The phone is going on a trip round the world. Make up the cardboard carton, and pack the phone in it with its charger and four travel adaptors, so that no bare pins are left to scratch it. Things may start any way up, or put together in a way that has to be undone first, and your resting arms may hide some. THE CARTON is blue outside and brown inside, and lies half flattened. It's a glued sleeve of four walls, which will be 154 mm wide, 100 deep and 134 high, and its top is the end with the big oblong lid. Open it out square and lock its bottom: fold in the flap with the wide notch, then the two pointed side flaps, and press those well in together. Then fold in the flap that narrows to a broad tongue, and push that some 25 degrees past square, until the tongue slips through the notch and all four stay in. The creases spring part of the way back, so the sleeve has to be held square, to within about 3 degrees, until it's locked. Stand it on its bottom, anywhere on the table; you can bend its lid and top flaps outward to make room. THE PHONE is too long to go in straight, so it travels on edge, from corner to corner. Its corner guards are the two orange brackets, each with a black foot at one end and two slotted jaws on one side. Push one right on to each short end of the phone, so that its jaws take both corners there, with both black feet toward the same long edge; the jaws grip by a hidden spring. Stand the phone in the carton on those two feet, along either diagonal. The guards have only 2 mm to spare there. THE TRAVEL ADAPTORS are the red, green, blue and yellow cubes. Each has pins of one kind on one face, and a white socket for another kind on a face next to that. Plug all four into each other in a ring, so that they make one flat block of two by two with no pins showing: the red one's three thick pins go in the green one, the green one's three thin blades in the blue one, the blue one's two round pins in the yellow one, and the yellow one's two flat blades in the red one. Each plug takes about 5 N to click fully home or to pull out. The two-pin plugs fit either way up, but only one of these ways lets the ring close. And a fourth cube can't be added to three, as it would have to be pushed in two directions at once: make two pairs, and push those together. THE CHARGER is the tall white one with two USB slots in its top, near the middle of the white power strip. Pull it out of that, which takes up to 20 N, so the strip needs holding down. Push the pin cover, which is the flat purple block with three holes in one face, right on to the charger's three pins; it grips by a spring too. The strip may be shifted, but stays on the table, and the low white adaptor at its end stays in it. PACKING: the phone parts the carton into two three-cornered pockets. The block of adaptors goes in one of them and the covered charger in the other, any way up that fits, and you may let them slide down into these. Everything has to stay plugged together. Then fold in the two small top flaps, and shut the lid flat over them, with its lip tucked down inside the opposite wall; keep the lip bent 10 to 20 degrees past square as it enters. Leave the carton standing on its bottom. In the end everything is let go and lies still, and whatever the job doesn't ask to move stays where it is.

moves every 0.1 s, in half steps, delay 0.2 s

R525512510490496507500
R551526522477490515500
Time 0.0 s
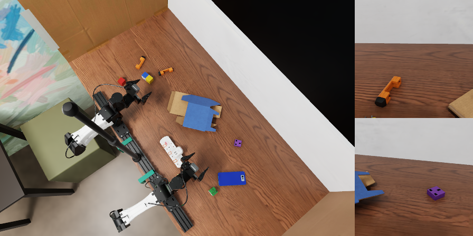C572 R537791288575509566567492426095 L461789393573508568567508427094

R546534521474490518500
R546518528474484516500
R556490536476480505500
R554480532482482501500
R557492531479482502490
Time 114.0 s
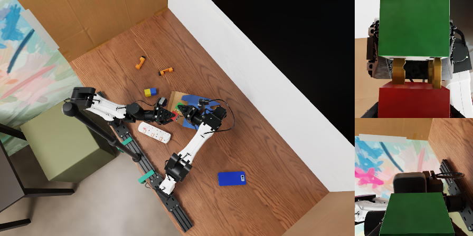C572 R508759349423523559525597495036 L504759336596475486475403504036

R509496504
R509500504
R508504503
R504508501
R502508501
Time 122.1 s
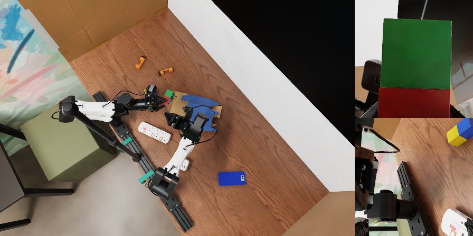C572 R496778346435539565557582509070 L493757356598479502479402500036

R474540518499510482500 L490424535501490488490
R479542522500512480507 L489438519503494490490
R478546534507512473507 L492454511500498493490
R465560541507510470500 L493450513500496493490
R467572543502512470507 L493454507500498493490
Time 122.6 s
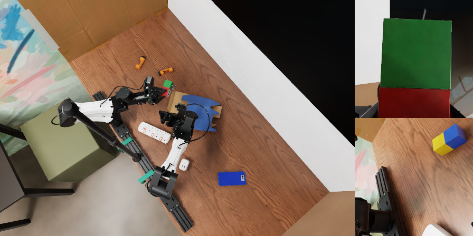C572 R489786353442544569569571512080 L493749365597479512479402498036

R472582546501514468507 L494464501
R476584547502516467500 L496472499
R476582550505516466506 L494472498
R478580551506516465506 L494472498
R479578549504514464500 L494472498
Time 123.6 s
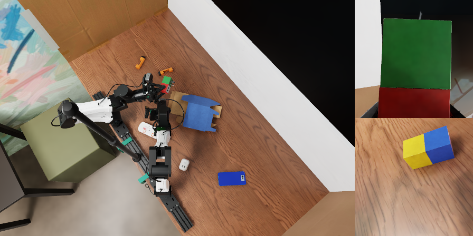C572 R471814372465554576592536516094 L492743367596476513476403497036

R488526571517512466500
R494518555516512472500
R499510549512510477500
R499504546512510479500
R497500545513508482500
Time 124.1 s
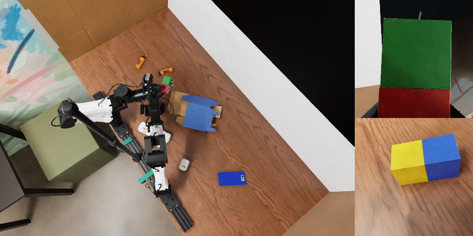C572 R465823382478554581597516516094 L492743366596476513476403497036

R497500538511506485500
R498500533509506487500
R498496530508506489500
R496496529510506490500
R494496528510506490500
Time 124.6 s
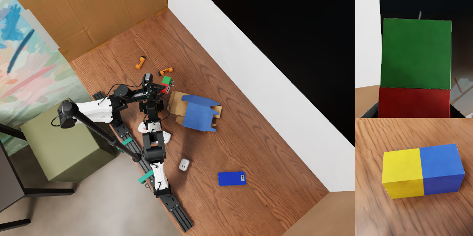C572 R464826388484553583599507515094 L492743366596476513476403497036

R496498526509506491500
R498496523507504493500
R499490519506504495500
R500488517508504496500
R499486514507504497500
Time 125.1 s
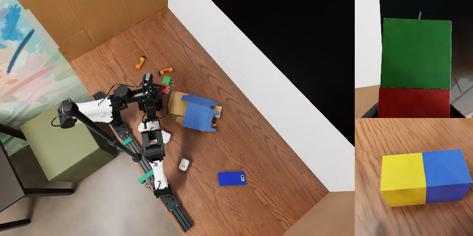C572 R463828390486553584599503514094 L492743366596476513476403497036

R499490514507504497500
R498490513506504499500
R500492510
R501494506
R500498503
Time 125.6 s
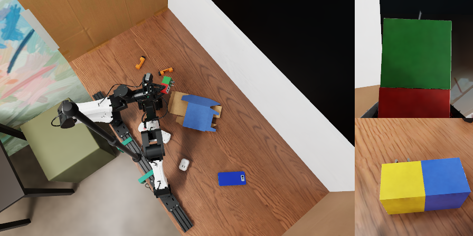C572 R463826392488551585599501514094 L492743366596476513476403497036

hold
hold
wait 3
R507510525500492500500
R516520546501484498500
R508528550500484500500
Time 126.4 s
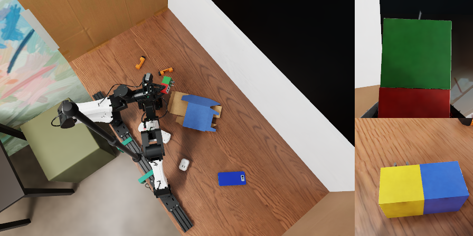C572 R463826393489550586599500513094 L492743366596476513476403497036

R506534539498488499500
R498528526496492499500
R496522519496492499500
R499514512496494499500
R502510504
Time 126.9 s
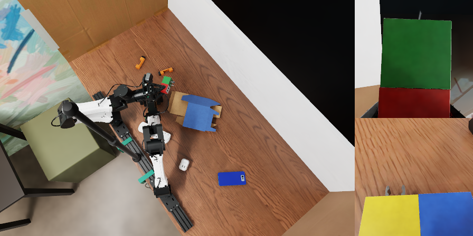C572 R463830403484549586598500518094 L492743366596476513476403497036

R504508498
R505510496
R506510495
R506510495
R507508497
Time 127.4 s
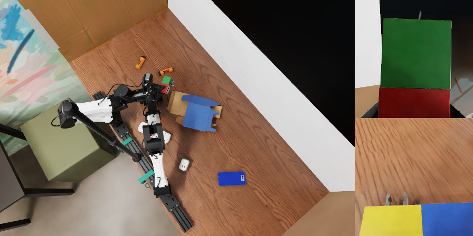C572 R462831404483549586598500519094 L492743366596476513476403497036

R508506499
R508504499
R506502499
R503500500500500500460
R500500500500500500460
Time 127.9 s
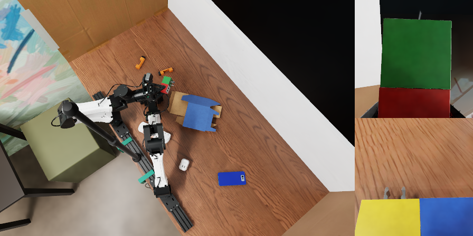C572 R463832404482550585598500520094 L492743366596476513476403497036

R500500500500500500460
R498500499500500500460
R500500500500502500460
R500500500500502500460
R500472500
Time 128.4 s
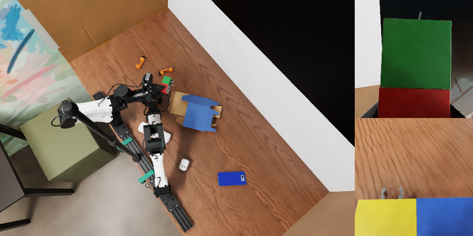C572 R463832404482550585598500520072 L492743366596476513476403497036

R500444500
R513424482502498501490
R526404467508494503490
R526404474512494504490
R532398466515492506490
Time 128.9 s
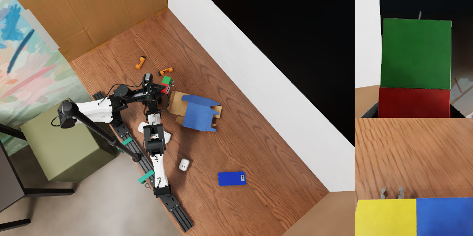C572 R464831401482554582598501521072 L492743366596476513476403497036

R530404452517486507490
R533408437516482509490
R521416458515486506490
R518414459518484506490
R518412449520482507490
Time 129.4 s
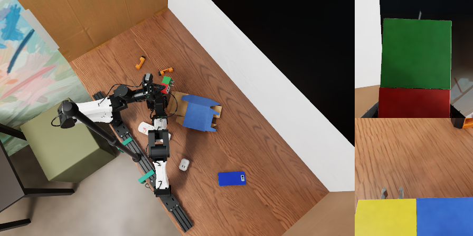C572 R473823392477553582597504524072 L492743366596476513476403497036

R527412433517480507490
R534408433519480509490 L500502500
R531406433520478507490 L500504500499502502490
R526410430520476507490 L500506500
R524414426520474507490 L499526494500510510490
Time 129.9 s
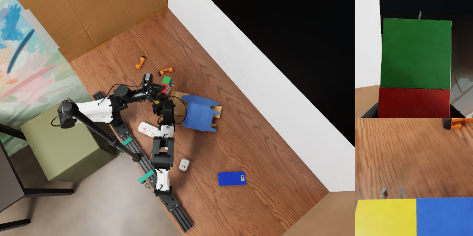C572 R481816381469548582595508531072 L492743366596476513476403497036

R524420423517474507490 L498546489501516518490
R523426420516474509490 L496564485502524524490
R505440442514478505490 L497552483503520517490
R505440442514478505490 L500562480501522518490
R508440434514476505490 L499578477501524526490
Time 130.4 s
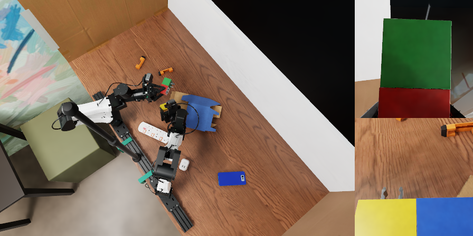C572 R491806369459542581591511540072 L491746366598482508482402497036

R522434422515476506490 L497590480500526530490
R509438443518480503490 L497570483501522523490
R505438442518478503490 L497566480502524521490
R507442433516476505490 L496576478502526524490
R522436422518476506490 L495588479502528528490
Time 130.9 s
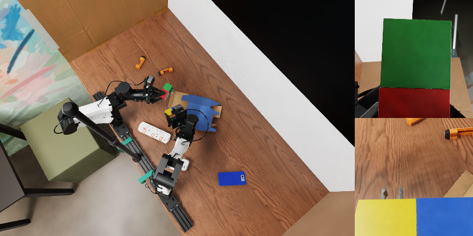C572 R498800359452538579587514547072 L491754364600493496492400497036

R508440444520478502490 L496572482499522522490
R500438456523478499490 L495580479500524524490
R495438462521480498490 L494588478500526527490
R503434468524484495490 L492586480500526527490
R494432491527486493490 L491578481502524524490
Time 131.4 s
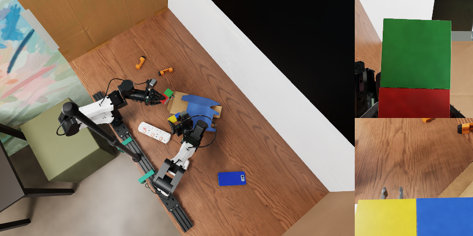C572 R502797347442536574582521554072 L490764360598506482505400495036

R484438505525488493490 L491566481502522521490
R477446511518490496490 L492554484503520517490
R476450512515492496490 L492542487502518511490
R473452513514492498490 L494530491503514507490
R475454511512492497490 L494524491503512507490
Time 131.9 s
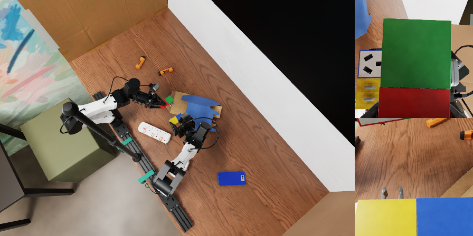C572 R504794345441533573580518557072 L489777358593521470520402494036

R479456509511494498490 L494524491500512507490
R479458512511494498490 L496518495501510506490
R479458515511496498490 L496510495499508504490
R479460515510496497490 L497504498499506502490
R483464510508496499490
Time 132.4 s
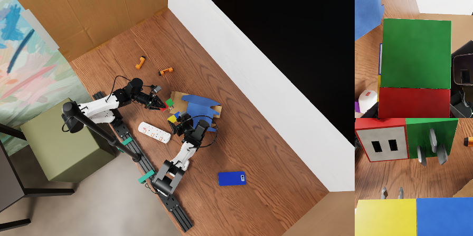C572 R501792348439531573579516559072 L489783357590527465525404491036

R485466507508498499490
R486466505508498499490
R488468503507496497490
R486470502507496497490
R486470502508496499490
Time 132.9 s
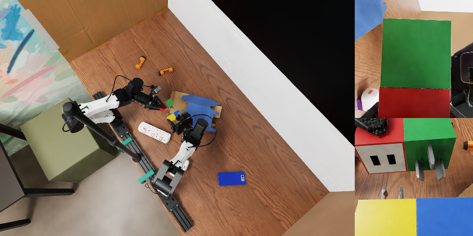C572 R501791349439531573579516559072 L488783356589527463525404490036

R487472501508496499490
R493476500507498497490
R496484499
R498492499
R498496499
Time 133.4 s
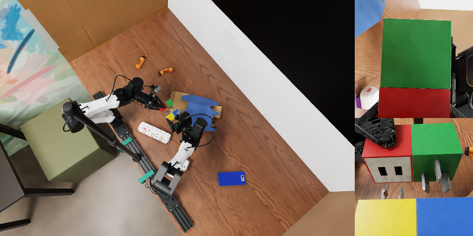C572 R499788349439530573579513560072 L488783356589526462525404491036

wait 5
R496496505
R493494510
R493494513
R496496512
R500498510
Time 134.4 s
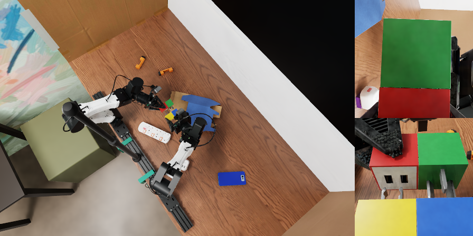C572 R498787350438529573578513562072 L488783356589526462525404491036

R504502508
R505506506
R505506506
R505506506
R505506506
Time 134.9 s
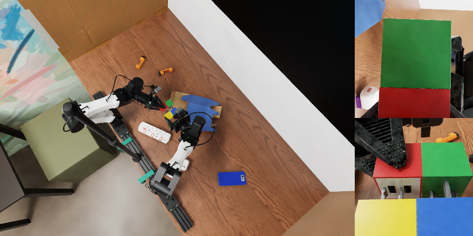C572 R497785351437528572577513562072 L488783356589526462525404491036

R505506506
R504506505
R501506506
R499504504
R496504505
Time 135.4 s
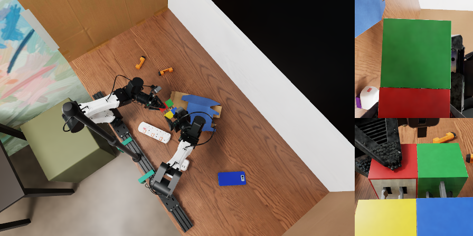C572 R498785351438529573578512561072 L488783356589526462525404491036

R496504505
R495504506
R494502505
R493502507 L501500496
R493502507 L499500494
